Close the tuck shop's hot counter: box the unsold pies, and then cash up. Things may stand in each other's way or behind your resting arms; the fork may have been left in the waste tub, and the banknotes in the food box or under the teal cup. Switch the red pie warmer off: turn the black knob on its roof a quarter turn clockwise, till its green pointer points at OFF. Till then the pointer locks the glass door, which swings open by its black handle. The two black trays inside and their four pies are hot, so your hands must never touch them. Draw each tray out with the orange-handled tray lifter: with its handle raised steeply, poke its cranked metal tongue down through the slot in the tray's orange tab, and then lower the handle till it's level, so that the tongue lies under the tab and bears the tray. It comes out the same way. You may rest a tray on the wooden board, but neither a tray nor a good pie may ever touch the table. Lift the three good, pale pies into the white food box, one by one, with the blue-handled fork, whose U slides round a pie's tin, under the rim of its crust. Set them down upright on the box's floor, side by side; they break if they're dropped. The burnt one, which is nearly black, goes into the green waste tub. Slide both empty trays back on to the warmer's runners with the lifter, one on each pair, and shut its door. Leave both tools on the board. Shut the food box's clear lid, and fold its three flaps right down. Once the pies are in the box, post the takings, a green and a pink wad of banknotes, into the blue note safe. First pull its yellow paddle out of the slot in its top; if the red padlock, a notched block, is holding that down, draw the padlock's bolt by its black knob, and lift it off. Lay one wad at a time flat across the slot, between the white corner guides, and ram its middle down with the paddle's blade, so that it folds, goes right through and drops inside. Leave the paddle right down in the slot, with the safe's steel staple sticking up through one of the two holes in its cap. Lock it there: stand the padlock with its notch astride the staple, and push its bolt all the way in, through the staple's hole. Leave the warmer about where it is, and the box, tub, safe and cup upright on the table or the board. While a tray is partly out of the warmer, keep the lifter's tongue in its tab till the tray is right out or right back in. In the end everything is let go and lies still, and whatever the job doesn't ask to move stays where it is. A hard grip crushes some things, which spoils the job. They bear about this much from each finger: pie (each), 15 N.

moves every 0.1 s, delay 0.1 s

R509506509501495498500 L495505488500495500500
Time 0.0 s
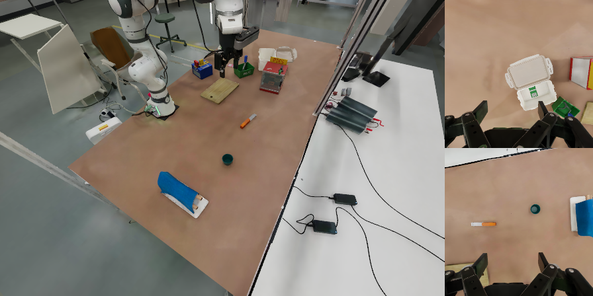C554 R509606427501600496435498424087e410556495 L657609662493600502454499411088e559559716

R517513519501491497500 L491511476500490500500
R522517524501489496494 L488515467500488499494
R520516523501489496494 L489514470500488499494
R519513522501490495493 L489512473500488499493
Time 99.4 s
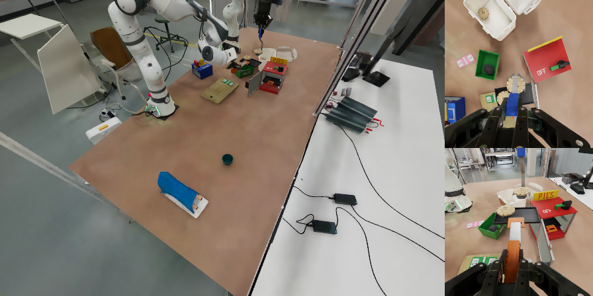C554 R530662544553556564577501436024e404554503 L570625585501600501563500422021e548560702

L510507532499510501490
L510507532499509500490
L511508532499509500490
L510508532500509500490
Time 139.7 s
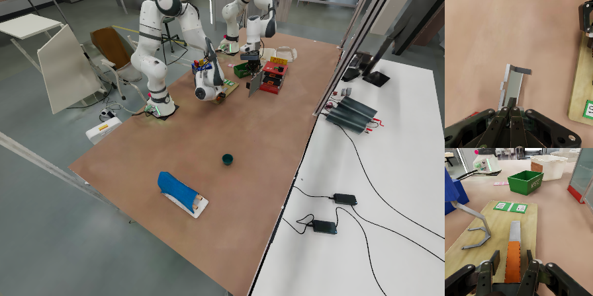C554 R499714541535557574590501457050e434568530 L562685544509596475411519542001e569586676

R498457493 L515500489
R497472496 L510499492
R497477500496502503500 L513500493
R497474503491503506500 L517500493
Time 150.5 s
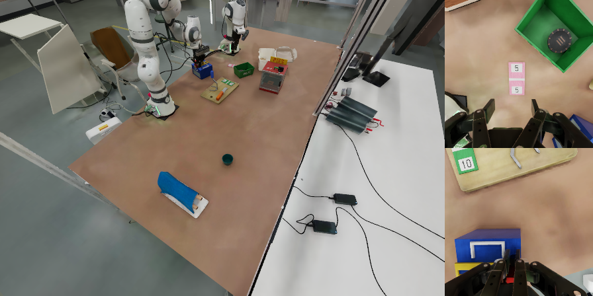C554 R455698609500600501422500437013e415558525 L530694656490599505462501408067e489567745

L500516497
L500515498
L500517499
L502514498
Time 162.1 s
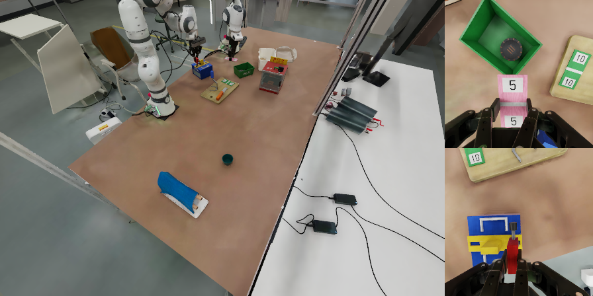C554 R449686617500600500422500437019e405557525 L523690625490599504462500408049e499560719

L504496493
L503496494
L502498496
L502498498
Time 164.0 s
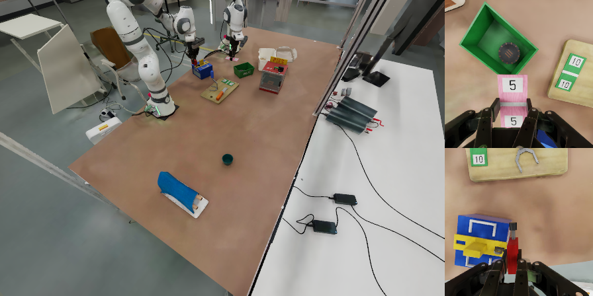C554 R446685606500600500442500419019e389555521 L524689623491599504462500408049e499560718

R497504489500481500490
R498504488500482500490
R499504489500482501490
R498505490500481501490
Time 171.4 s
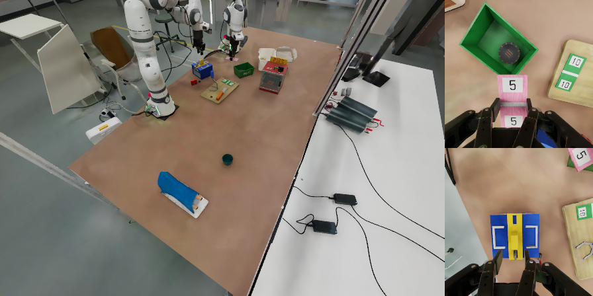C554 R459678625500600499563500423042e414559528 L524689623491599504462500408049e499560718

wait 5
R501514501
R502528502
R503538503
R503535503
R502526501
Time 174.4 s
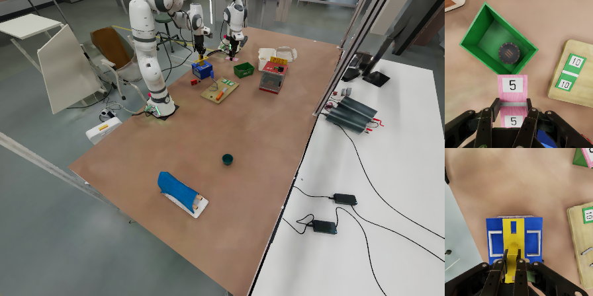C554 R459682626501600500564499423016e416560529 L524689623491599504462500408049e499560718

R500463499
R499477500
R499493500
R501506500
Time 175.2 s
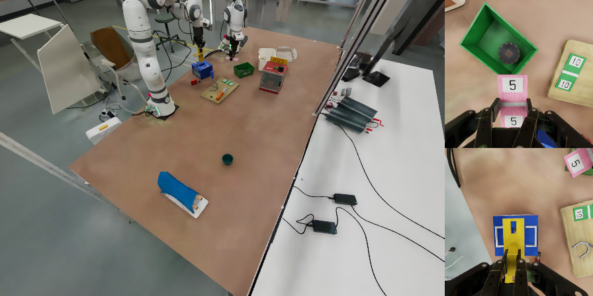C554 R459673626500600500564500423016e408557526 L524689623491599504462500408049e499560718

hold
R492500489 L486500500500503500490
R483501478 L472500500500506500490
R476500470 L461500500500508500490
R477499472 L464499500500507500490
R478500474 L466499500500507500490
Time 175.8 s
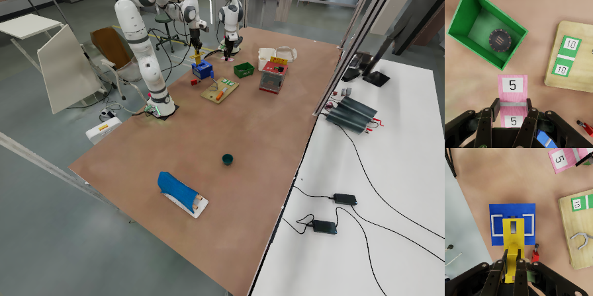C554 R451673616500600499564499423016e398556522 L511689624491599505452500412049e497561721

R479501474 L466499500500507500490
R478500473 L465499500500506500490
R478500472 L466499500500506500490
R479500472 L466499500500507500490
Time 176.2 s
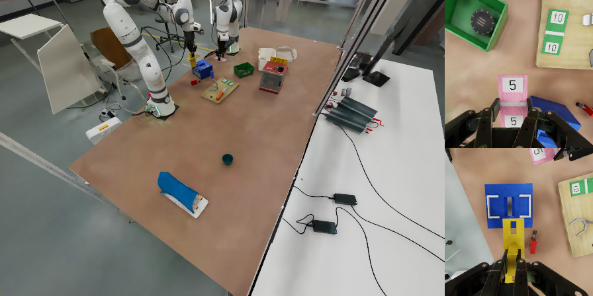C554 R442673605500600499564499423016e382555515 L497689624492599506443500418049e495562723

R479500472 L465500500500507500490
R479500473 L465499500500507500490
R478500473 L465499499501507500490
R478500473 L465499499501507500490
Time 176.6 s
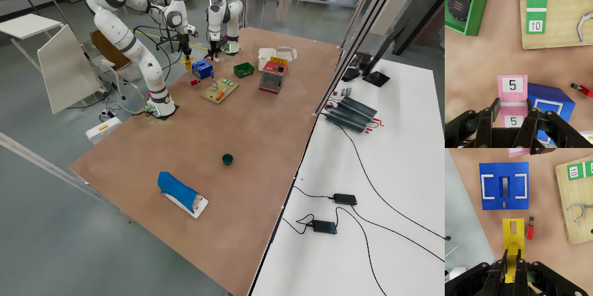C554 R433673595500600499564499423016e369558506 L482689625492600507434500425049e493563724

R478500473 L466499499500507500490
R488500483 L469499499500506500490
R497500494 L474499500500505500490
R502500502 L480499499500504500490
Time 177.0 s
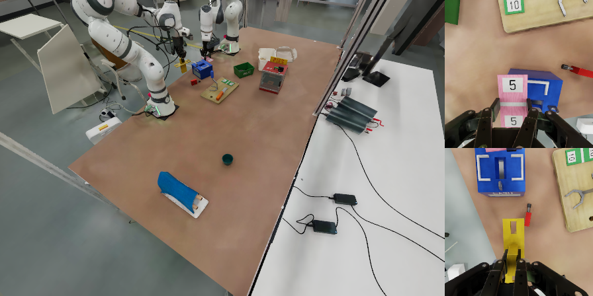C554 R427673587501600499564499423016e361561498 L469689626493599507427500431049e491564724

R502500502 L490499499
L491500499500501500490
L490499499501502500490
L488499499
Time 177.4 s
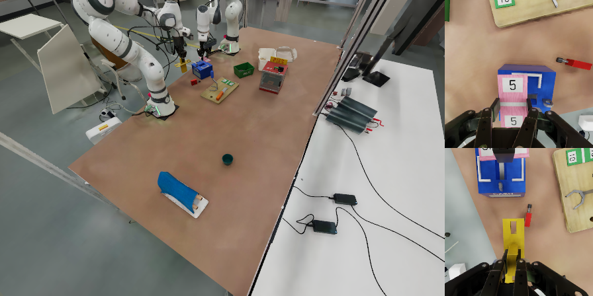C554 R428673588500600500564500423016e361561498 L464689626493599508425500434049e490564723

L491499498500502499490
L493499498
L492499499
L492499499500501500490
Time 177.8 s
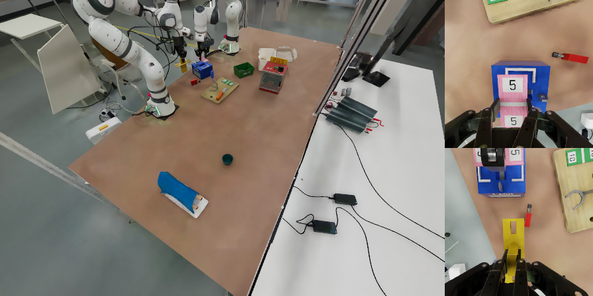C554 R428673588500600500564500423016e361561498 L461689626494600508424501435049e488565723

L493499499
L495498499
L499499499
hold
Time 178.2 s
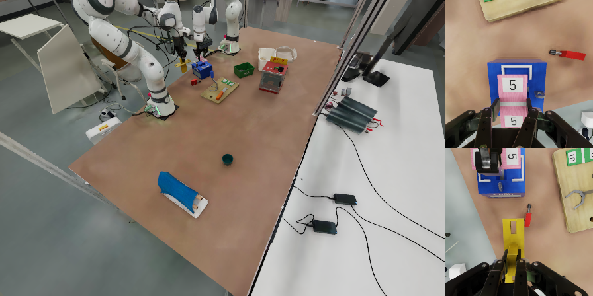C554 R428673588500600500564500423016e361561499 L459689626494599508423501436049e487566723

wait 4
L498508499
L497516498
L497519497500501500490
L498512497
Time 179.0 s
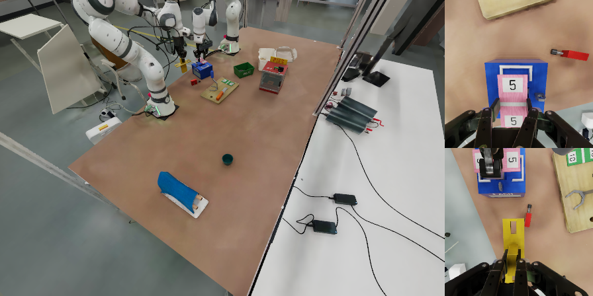C554 R428673588500600500564500423016e361561499 L459694626494599508423501436049e486567721

L499507498
L500507499
L500509500
L500509500
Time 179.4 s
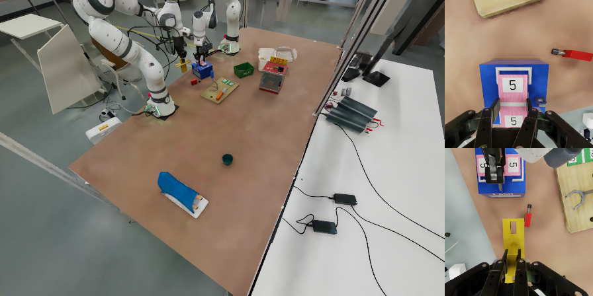C554 R428673588500600500564500423016e361561499 L458697625494599509423501437049e483569720

L500506499
L500506499
L500507499
L500506499
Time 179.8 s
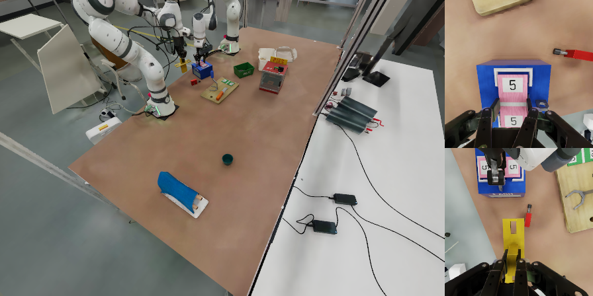C554 R428673588500600500564500423016e361561499 L458699626494599509423501437049e482570719

L500503499
hold
hold
hold
L500500499499500501514
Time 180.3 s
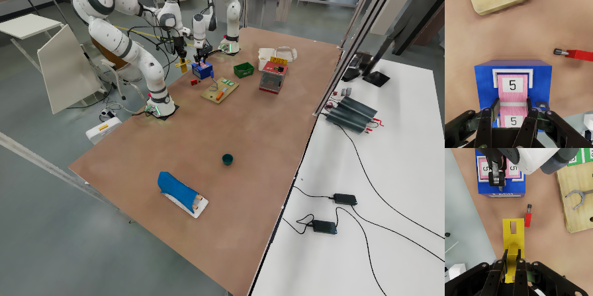C554 R428673588500600500564500423016e361561499 L458700625494599509423501437049e481571719

L500500500499500501506
L500500501500500500505
hold
hold
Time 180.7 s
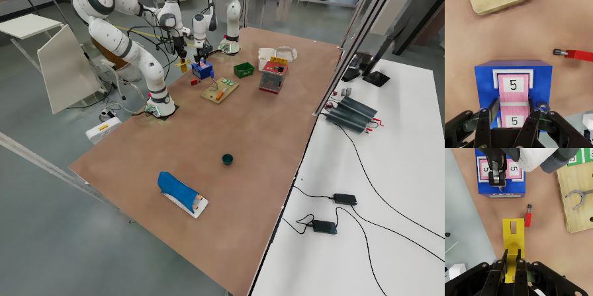C554 R428673588500600500564500423016e361561499 L458700625493599508423500437055e482571719

hold
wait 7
L500485500
L500470500
L499470502
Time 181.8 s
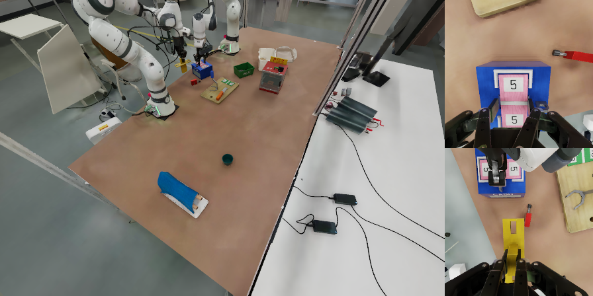C554 R428673588500600500564500423016e361561499 L458695625494600508423500437055e483569720

L506474499
L512476494
L518483488500498500500
L523498485500497500500
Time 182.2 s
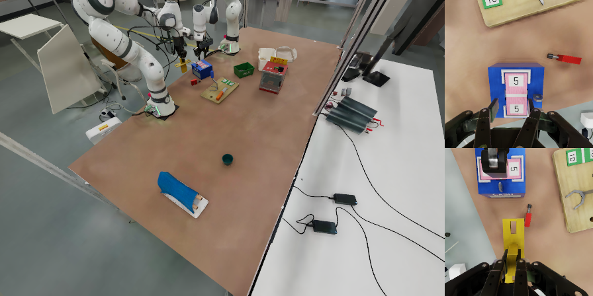C554 R428673588500600500564500423016e361561499 L462684622494600508424500436055e488566721

L528512483499498499500
L525511482498498499500
R508500511 L523509482
R517500522 L524509481499498500500
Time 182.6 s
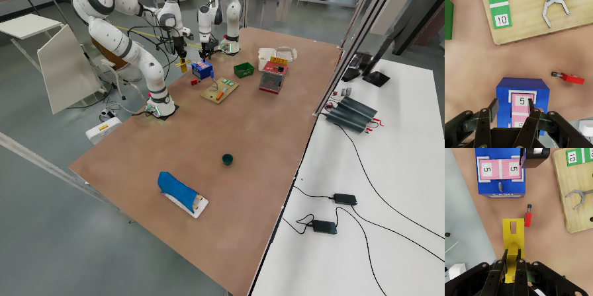C554 R428673589501600500564500423016e364560501 L474688615496600506426501433055e487567716

R524501530 L524510480499498500505
R524501530 L524510481499498499505
R522500528 L523510482499498499505
R520500528 L524509481499498500500
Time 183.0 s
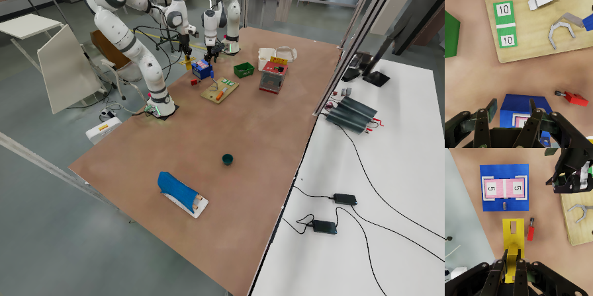C554 R438673600500600500564500423016e375556511 L485692607498600504428501430060e485570710

R522501528 L524509481499498500500
R522501528 L525510480499498500500
R522500528 L524510480499498500500
R522500528 L523510480499498500500
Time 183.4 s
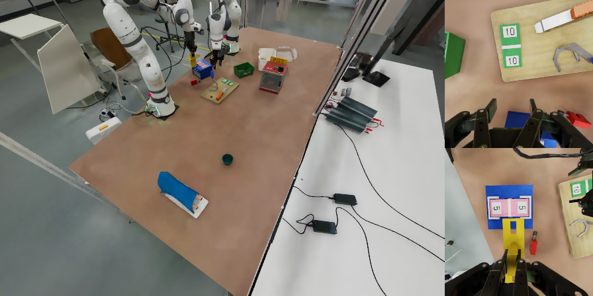C554 R447673611500600500564500423016e390555519 L495695599498600503431501428061e484574702

R522500528 L524509481499498500500
R522501528 L524509481499498500500
R513500517 L513507488
R511500514 L511506489499499500500
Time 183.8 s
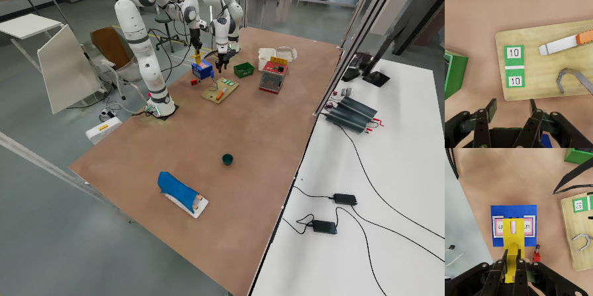C554 R455673621500600500564500423016e404556524 L505698591499600502433501426061e483578695

R512500514 L510505490
R514501518 L516506488499498500500
R510502511 L509504492
R504500503 L505503494500500501505
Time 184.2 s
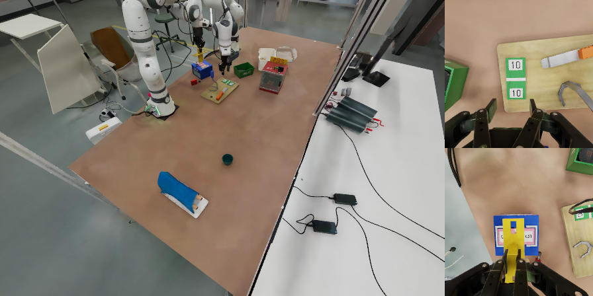C554 R460673626499600500564501423016e411558526 L510700588500600501435501424061e484580691

L504504494500500500505
L508504493
R501502499 L506503494
L503502495499499501500
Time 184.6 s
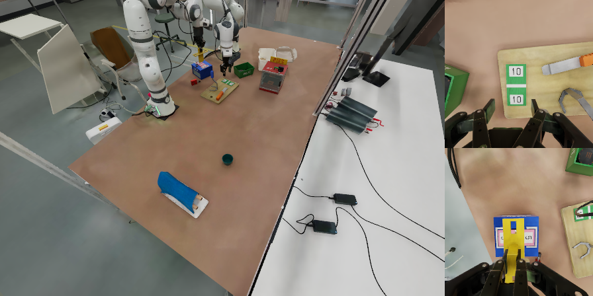C554 R460673626500600500564500423016e412558527 L513701586501600501435501424066e484582689

L504503495
L505504495
L504503495
L502502497
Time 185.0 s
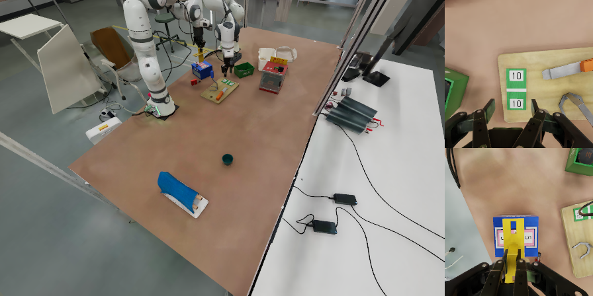C554 R460673626500600500564500423016e412558527 L515702584501600500436501423066e484583687

hold
L498501500
hold
hold
hold
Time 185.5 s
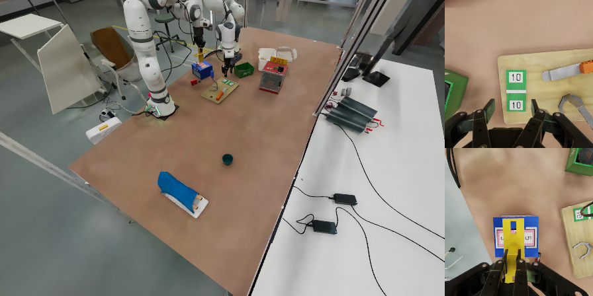C554 R460673626500600500564500423016e412558527 L515702584500600500436501424066e484583687

hold
hold
R499506500 L499513499
R499513499500499501490 L499526499
R499517499 L500533498
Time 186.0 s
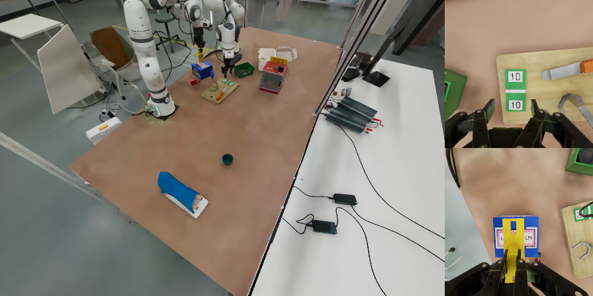C554 R459675626500600500564500423016e413559527 L514707584500600501436500424066e484585685

R501515499 L499530497
R500512500 L498520497
R499513500 L500516498
R500514500 L500509499
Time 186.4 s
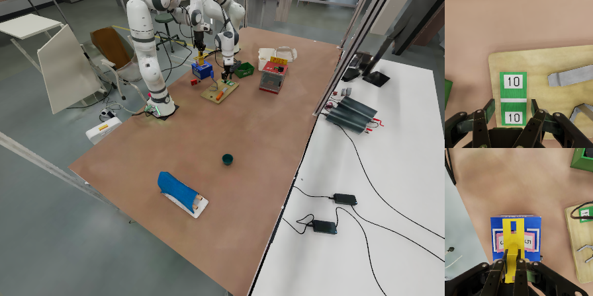C554 R459681626499600500564500424016e416560529 L514717584500600501436501424066e482590682

R501515499 L500504499
R500517499 L499501499
R499519499 L500501499
R500518500 L500502499
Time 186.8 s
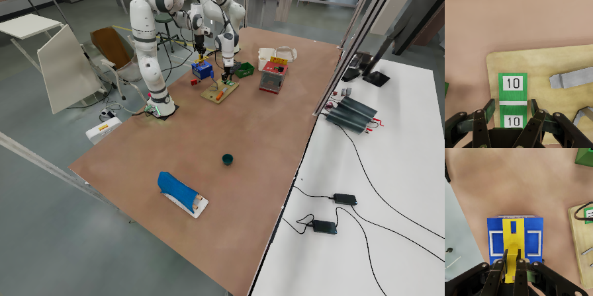C554 R459688626499600500564500424016e420562530 L514718584500600500436500424066e482591681

R501516500 L500502499
R501512500
R500509500
R500507500
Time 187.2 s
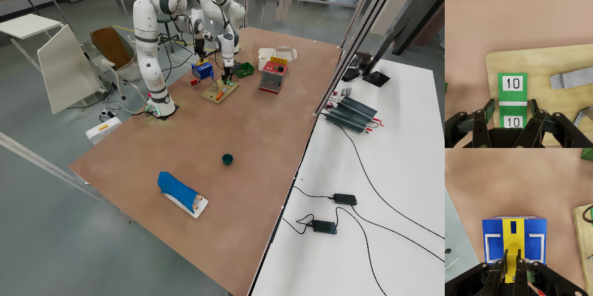C554 R459693626499600500564500424016e423563532 L514718584500600500435500424066e482591681

R500507500 L500501499
R500506500
R500506499
R500506499
